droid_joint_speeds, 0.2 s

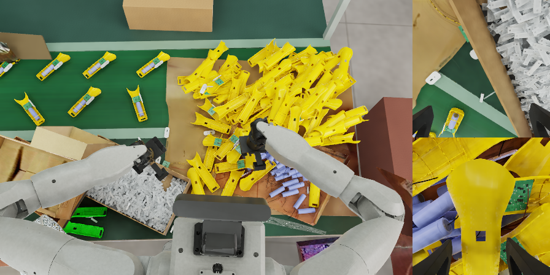R joints -47 -46 70 105 36 47 80, 494 -125 85, -1 4 -100, -21 98 4, 50. L joints 61 70 -91 -124 -34 15 64, 440 259 116, 28 2 -96, -67 72 -18, 89. Camera 30 24 1391, 36 2 -93, 6 -100 0

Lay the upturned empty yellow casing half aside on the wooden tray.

[-0.18, -0.03, 0.24, 0.00, 0.02, -0.02, -0.18, 0.73, 0.00, 0.00, 0.00, 0.00, 0.00, 0.00, 0.00, 0.01]
